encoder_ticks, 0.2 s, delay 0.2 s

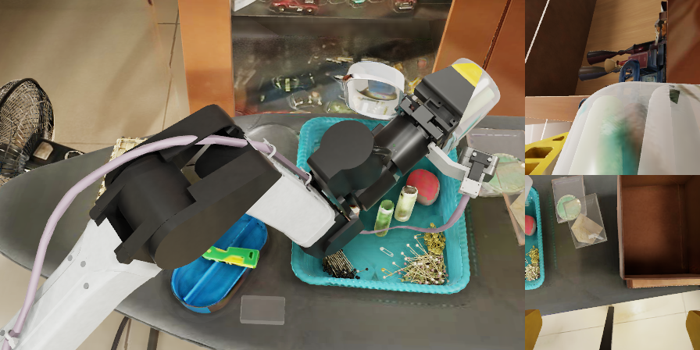R joints -13 77 98 -84 -6 -10, 275 -352 304, 47 1 -88, -1 -100 -1, 94. L joints -45 146 87 82 -2 105, 456 -135 182, 67 -62 40, 45 -8 -89, 45. Camera -124 -1 709, 60 12 -79, 18 -98 0
1905,2921,3167,1093,1980,1932,94,1537,3704,3039,2977,2023,3243,45

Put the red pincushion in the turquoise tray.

1905,2921,3167,1093,1980,1932,94,1550,3554,3076,2563,2028,3232,43
